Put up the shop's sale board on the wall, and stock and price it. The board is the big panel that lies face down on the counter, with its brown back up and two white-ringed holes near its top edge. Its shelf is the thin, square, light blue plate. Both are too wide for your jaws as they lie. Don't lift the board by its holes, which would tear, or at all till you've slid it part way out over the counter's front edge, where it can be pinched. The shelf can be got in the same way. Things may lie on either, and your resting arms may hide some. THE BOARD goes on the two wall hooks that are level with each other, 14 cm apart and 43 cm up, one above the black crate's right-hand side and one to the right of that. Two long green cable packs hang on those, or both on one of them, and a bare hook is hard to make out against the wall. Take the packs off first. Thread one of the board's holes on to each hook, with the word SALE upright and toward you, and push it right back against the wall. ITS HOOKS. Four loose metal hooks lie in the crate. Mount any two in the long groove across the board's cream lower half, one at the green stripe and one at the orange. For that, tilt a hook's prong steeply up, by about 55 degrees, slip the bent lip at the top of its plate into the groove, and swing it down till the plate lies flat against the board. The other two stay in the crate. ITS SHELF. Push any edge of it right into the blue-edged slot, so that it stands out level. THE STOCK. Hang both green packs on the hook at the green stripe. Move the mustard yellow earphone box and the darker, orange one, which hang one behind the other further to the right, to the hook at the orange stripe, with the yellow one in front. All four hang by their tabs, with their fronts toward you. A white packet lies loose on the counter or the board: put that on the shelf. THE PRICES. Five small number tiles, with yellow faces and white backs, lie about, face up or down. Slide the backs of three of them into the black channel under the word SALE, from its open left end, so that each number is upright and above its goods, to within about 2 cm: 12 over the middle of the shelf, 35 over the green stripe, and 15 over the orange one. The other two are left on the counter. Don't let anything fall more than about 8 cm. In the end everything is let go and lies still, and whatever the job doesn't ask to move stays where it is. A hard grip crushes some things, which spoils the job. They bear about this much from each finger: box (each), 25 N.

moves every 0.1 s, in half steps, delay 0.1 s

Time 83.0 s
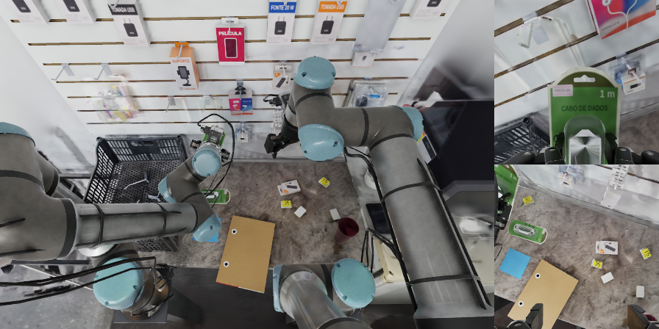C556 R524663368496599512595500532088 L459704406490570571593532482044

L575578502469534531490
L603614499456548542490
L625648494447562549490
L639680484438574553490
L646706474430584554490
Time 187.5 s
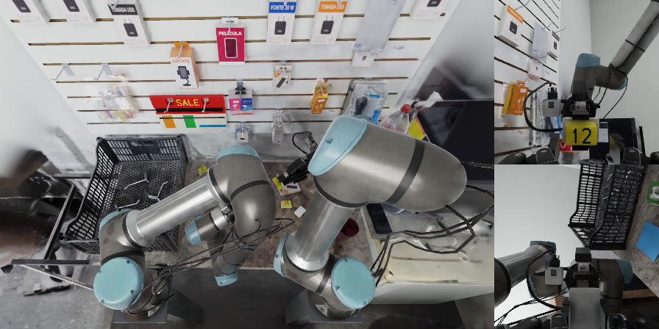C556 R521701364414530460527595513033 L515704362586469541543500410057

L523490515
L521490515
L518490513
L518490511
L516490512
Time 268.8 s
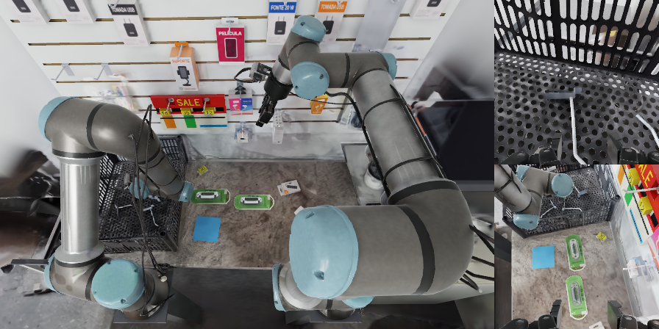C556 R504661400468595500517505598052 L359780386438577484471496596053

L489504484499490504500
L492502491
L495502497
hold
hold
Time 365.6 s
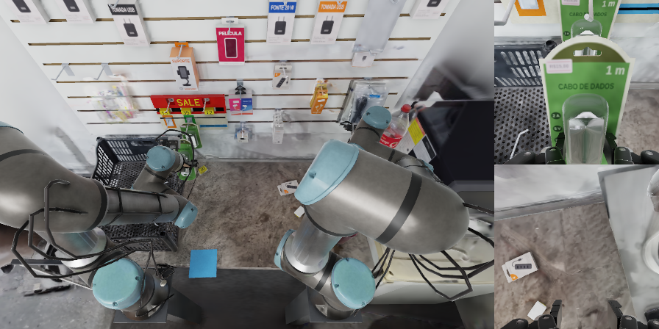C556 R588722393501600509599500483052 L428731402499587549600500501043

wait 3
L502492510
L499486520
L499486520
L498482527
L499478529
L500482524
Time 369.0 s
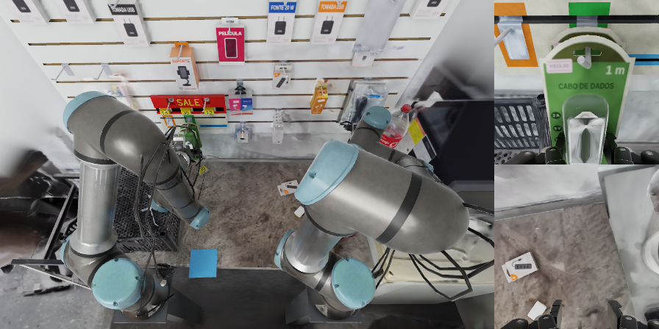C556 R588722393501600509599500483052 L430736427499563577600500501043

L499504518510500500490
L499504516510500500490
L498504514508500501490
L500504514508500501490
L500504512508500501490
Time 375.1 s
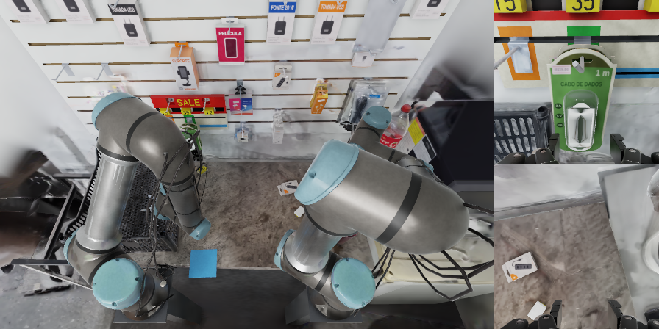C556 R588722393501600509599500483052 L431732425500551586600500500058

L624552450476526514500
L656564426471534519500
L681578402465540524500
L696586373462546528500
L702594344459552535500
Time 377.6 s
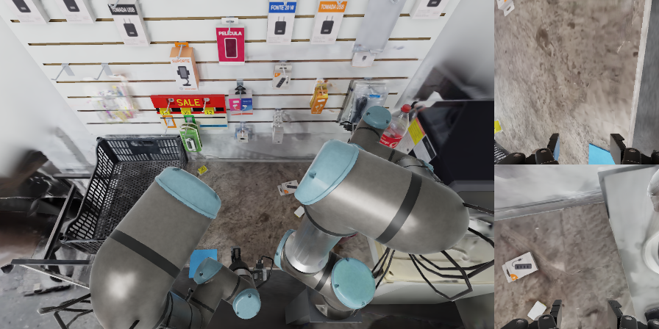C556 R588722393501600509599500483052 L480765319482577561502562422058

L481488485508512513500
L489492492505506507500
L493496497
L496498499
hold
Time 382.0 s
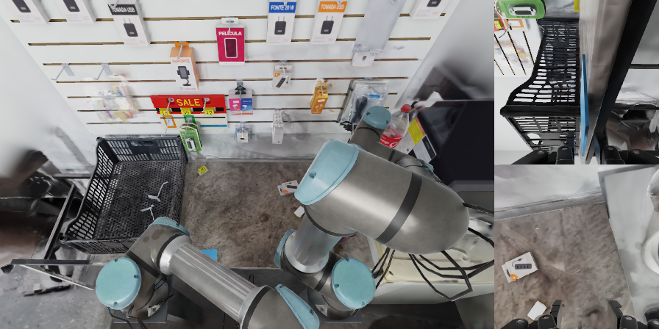C556 R588722393501600509599500483052 L454791304423500564500600500025

L468500526
L468500526
L471500523
L479500518500500500476
L486500512500500500476
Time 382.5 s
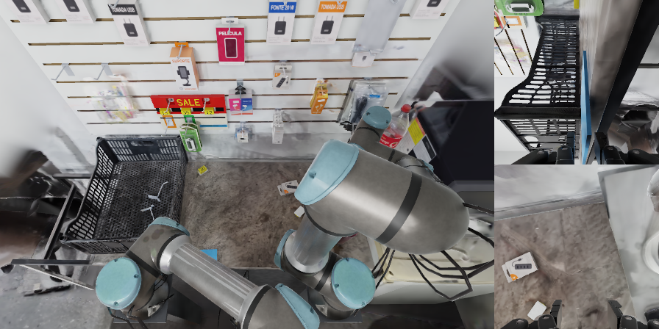C556 R588722393501600509599500483052 L449791308423500564500600500025

L493500507500500500476
L497500505
L498500502500502500489
hold
hold
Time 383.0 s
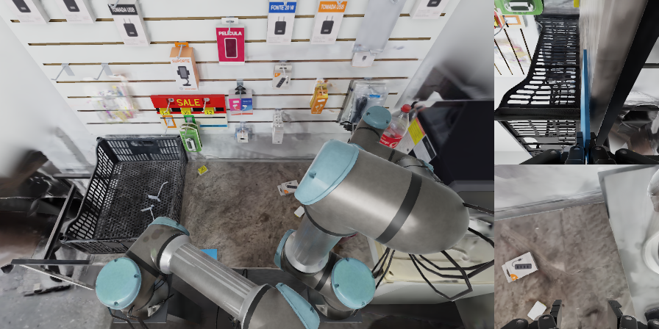C556 R588722393501600509599500483052 L448791309423500564500600500005

hold
hold
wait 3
L500488500
L500478500
L500466500
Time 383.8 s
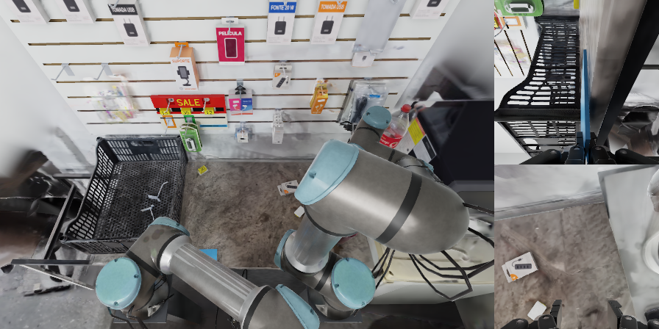C556 R588722393501600509599500483052 L448791309424500564500600501005

L502458500
L502454500
L502452500
L502452500
L502452500
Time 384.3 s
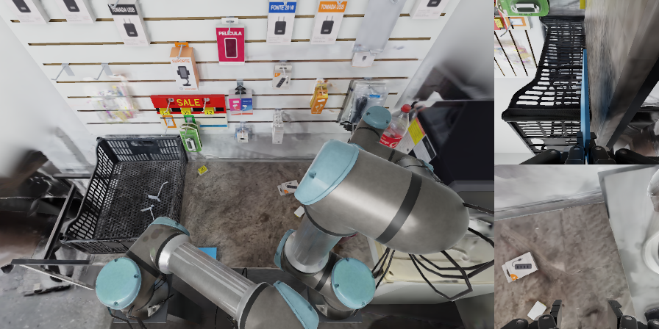C556 R588722393501600509599500483052 L448785309424500564500600501005

L502464500
L500474500
L500484500
L500492500
L500496500
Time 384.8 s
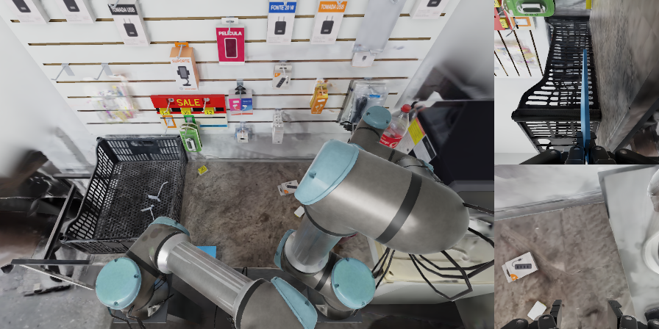C556 R588722393501600509599500483052 L448780309424500565500600501005

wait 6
L508476513505512493496
L527428542515542477496
L548382569522572460496
L557372574523580454496
L546398559516564461496
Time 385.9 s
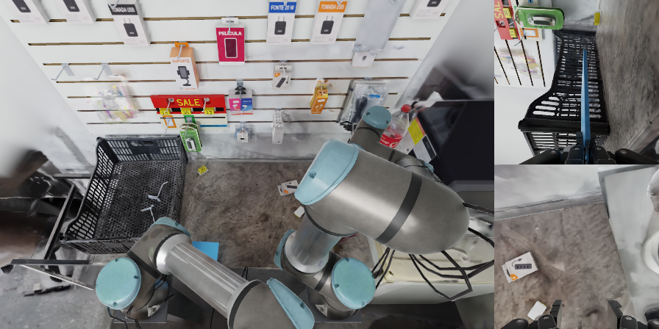C556 R588722393501600509599500483052 L450773313433502574508600505005

L533432539510544474496
L520464521506524485496
L512482510503512491496
L507492505501506496496
L504498501
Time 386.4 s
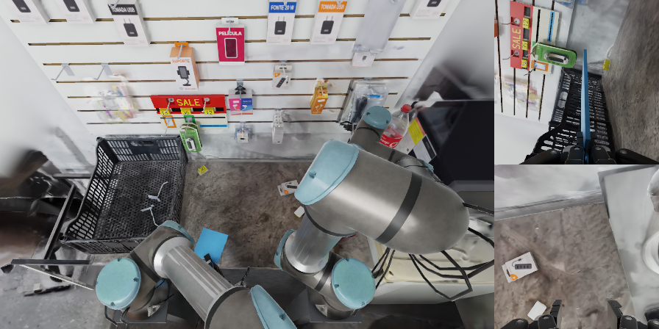C556 R588722393501600509599500483052 L455762319452505588523597507005

hold
hold
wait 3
L499494506502500502496
L499476529510500500496
L495448559522504500496
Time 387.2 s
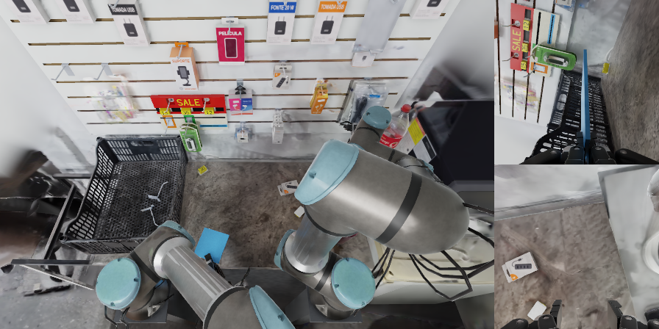C556 R588722393501600509599500483052 L455762319453505588524597507005

L496416598536508500496
L491384631547512503496
L489360658554518505496
L486344677554524509496
L481340685549530512496
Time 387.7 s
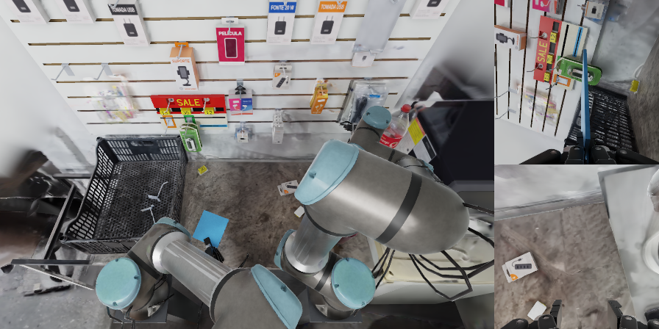C556 R588722393501600509599500483052 L455749334457488590524594524005

L476350690539534518496
L468368688526536522496
L455396682510534525496
L441428672496530523496
L424458656481524521496
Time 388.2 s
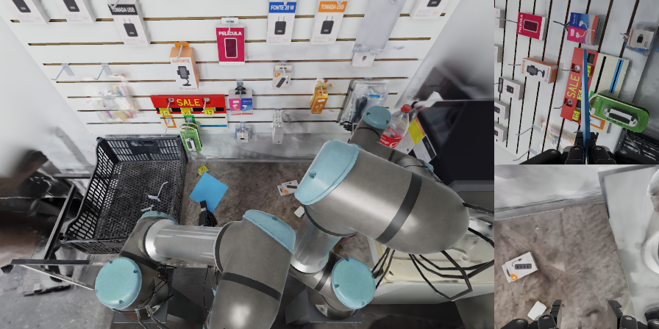C556 R588722393501600509599500483052 L451727363475466591521590539005

L409486636468516517496
L399508614462510514496
L395522590461502510496
L403526566464498506496
L422524545472496503496
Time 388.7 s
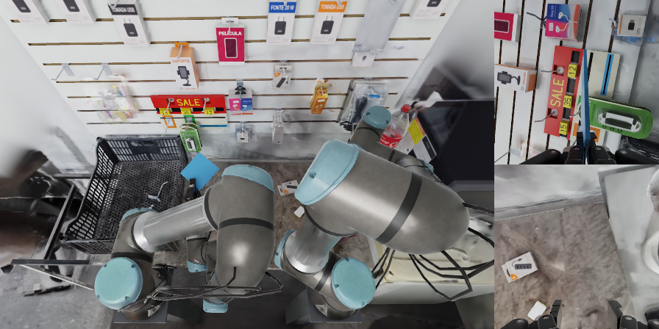C556 R588722393501600509599500483052 L437725384486479597515596523005

L446516527480496501496
L468510513488498500496
L481504507494498501496
L490502504
L494500501
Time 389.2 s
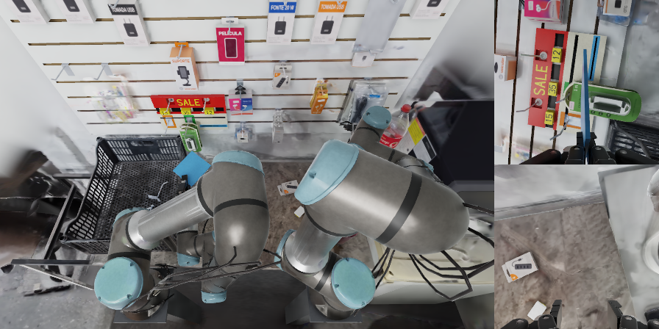C556 R588722393501600509599500483052 L431727387485487598514598515005

hold
hold
hold
hold
hold
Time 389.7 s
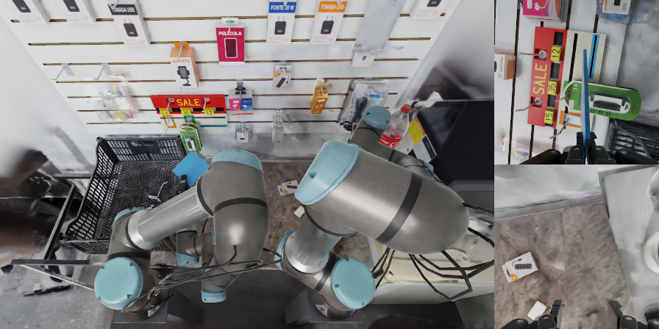C556 R588722393501600509599500483052 L431727387485487598514598515005

hold
L505504503500498500496
L518514509502492500496
L537528518504484499496
L558540533506472499496
L577546552506462501496
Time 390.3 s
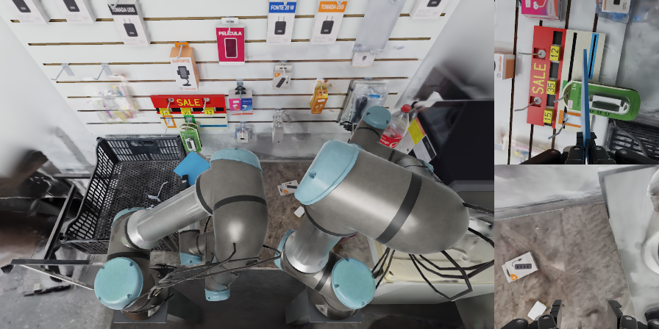C556 R588722393501600509599500483052 L432728388482487597514598516005

L591544574507452503496
L599534595507444503496
L596518616507438503496
L588500630504436501496
L573482636502438500496
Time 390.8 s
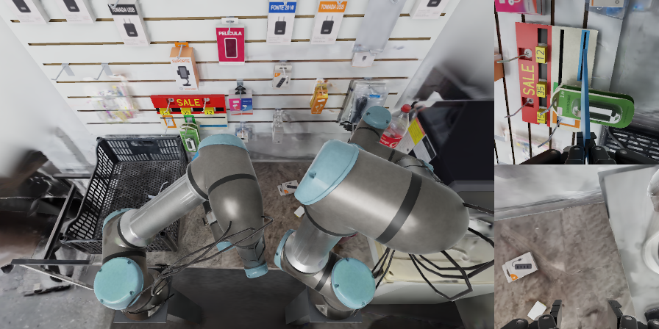C556 R588722393501600509599500483052 L446734399459483589509597522005

L554468631500442500496
L537464616500452498496
L523466590498462498496
L512476559498476500496
L506486536498486500496
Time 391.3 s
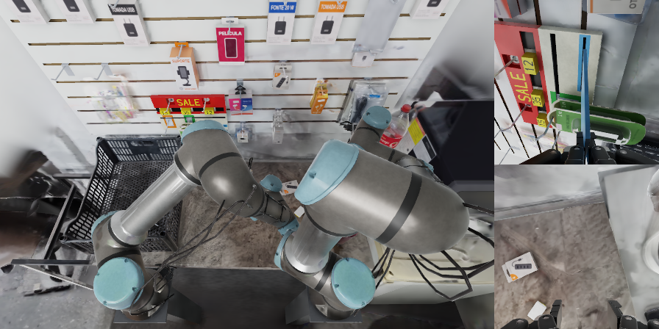C556 R588722393501600509599500483052 L454731417435483574503597524005

L503494518500492500496
L502498510
L501500504
hold
hold
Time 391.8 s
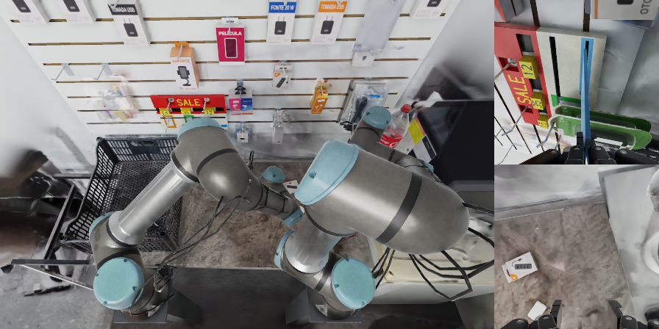C556 R588722393501600509599500483052 L454729420432483571502597524005

hold
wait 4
L499498506
L496498513
L497496519
L497498521
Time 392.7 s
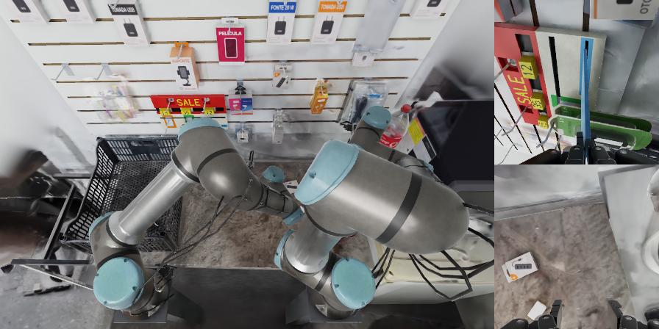C556 R588722393501600509599500483052 L454729421432483571501597524005

L499498520
L499498518
L501498516
L500500512
L500500510
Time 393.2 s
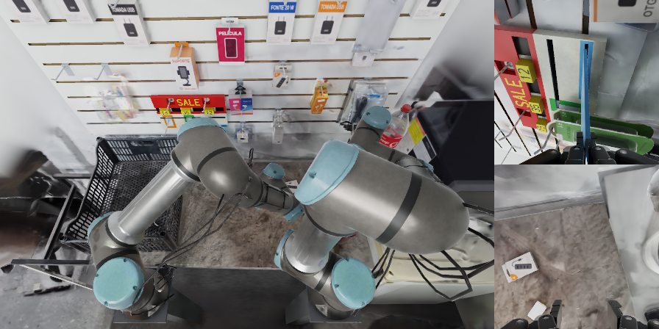C556 R588722393501600509599500483052 L454729423432483571501597524005

L501500508
L501500508
L503502506
L503502506
L505504505
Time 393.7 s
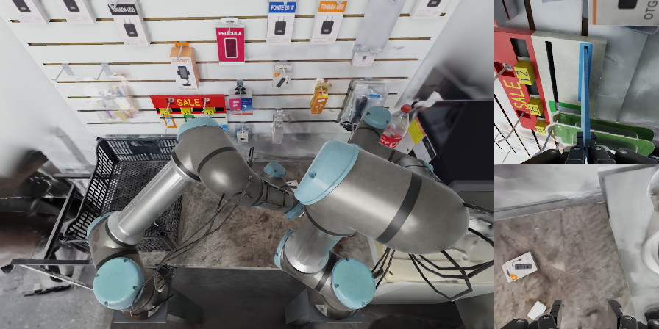C556 R588722393501600509599500483052 L454729424432483571501597524005

L505502503
L505502503496502501496
L505498503492502499496
L504496501490502500496
L502490502486502498496
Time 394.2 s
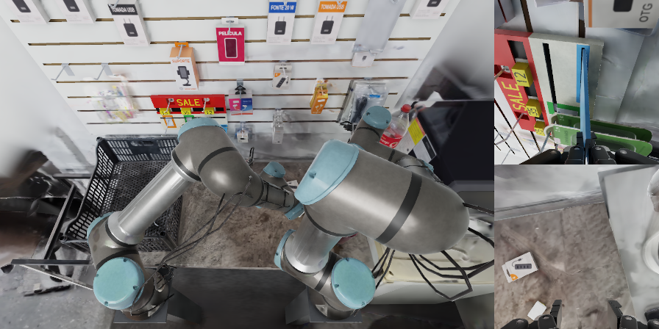C556 R588722393501600509599500483052 L454729425432484572501597523005

L502486500484500499496
L500482500482500499496
L498480500480500499496
L494480501480500499496
L492480503482502499496
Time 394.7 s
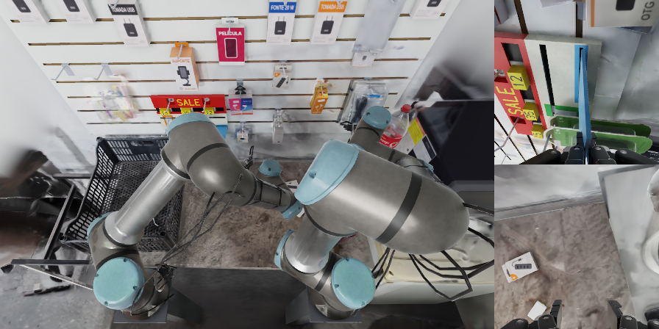C556 R588722393501600509599500483052 L454728425432490573502599514005

L492480503484502501496
L492482503486502500496
L492484503488500500496
L492486503492500499496
L494490503494500499496
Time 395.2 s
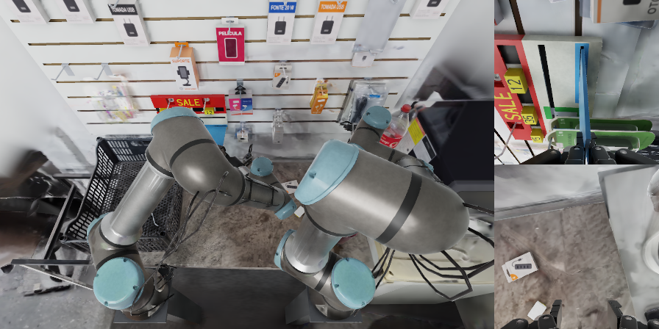C556 R588722393501600509599500483052 L453725425432497574501600506005

L496492503
L498494502
L498496502
L498496500
hold
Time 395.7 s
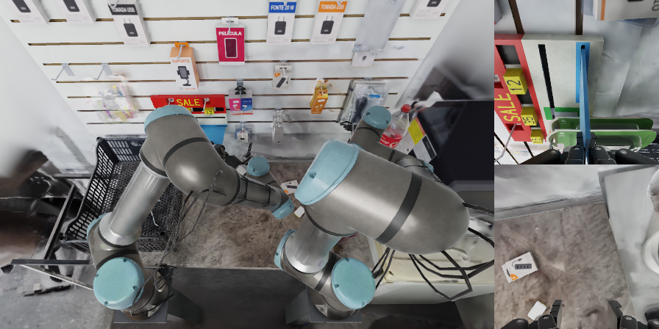C556 R588722393501600509599500483052 L453724425432498574502600504005

hold
hold
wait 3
L502500502500496500496
L505500503500494500496
L507500503500492500496
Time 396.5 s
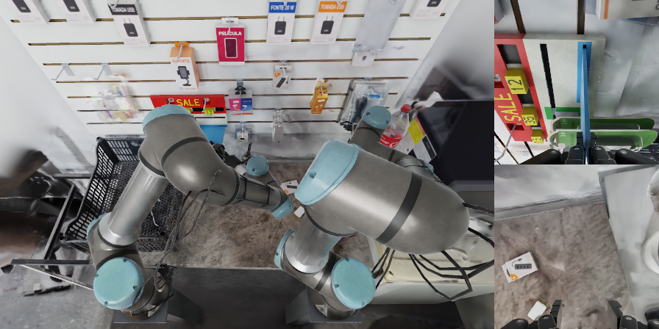C556 R588722393501600509599500483052 L452724425432498573502600504005

L507502505500492500496
L509502505500490500496
L509502505500490500496
L507502503500492500496
L507502503500492500496
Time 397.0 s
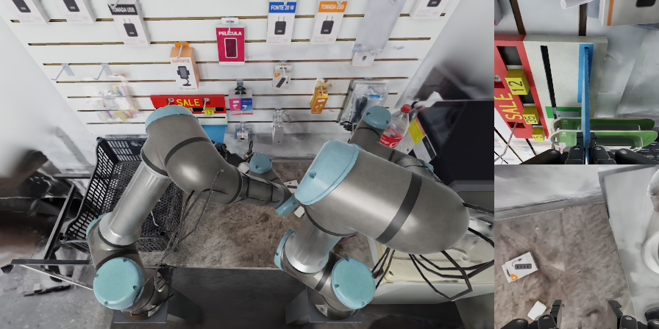C556 R588722393501600509599500483052 L453724426429499570502600504005

L507502505500494500496
L507502505498494502496
L505502505
L505502503498496502496
L505502503500494500496
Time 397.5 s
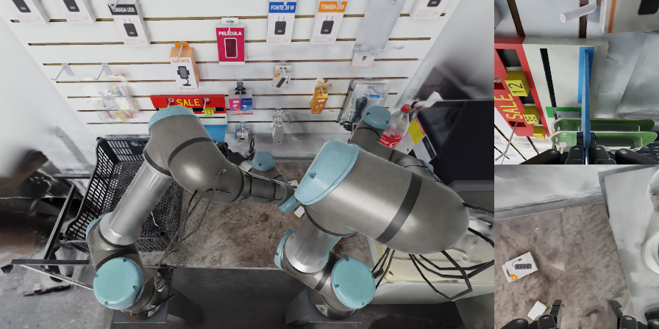C556 R588722393501600509599500483052 L454724427426498568502600504005

L505502503
L505502505
L503502506498496500496
L503500506
L501500506
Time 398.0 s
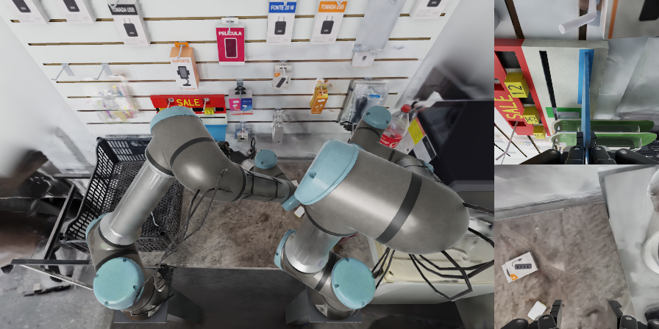C556 R588722393501600509599500483052 L455724427425499566502600504005

L501500506
L501500506
L501502506
L501502504
L501502504
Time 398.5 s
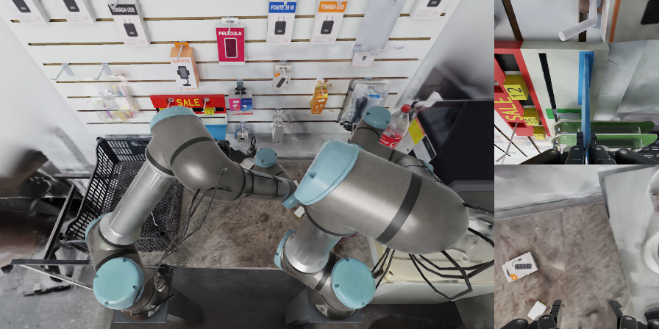C556 R588722393501600509599500483052 L455723428424499565502600504005

hold
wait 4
L500502502500502500532
L500502502500502500532
L500502502500502500532
L500502502500502500532
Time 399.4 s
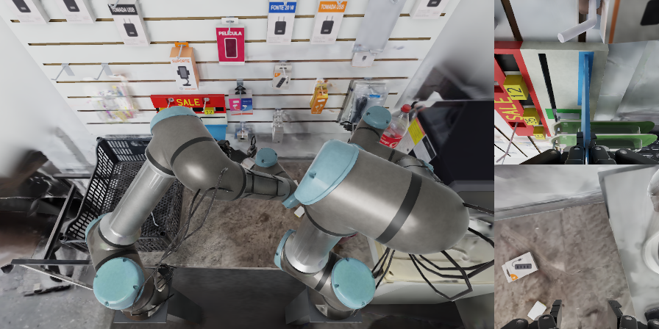C556 R588722393501600509599500483052 L456723429424499565501600503018

L498502500500500500519
L498502500500500500505
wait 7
L507498491
L512498484
L513498480
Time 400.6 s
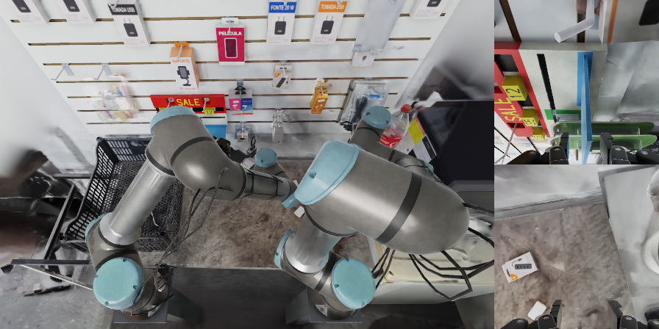C556 R588722393501600509599500483052 L455724429424499565501600503037

L516498475
L516496475
L516496475
L517494477
L515496479
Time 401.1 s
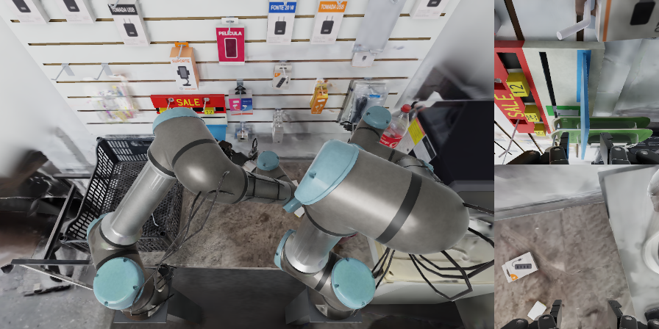C556 R588722393501600509599500483052 L457724425424499565501600503037

L513496482
L513496482
L512496484
L512496484
L510496486
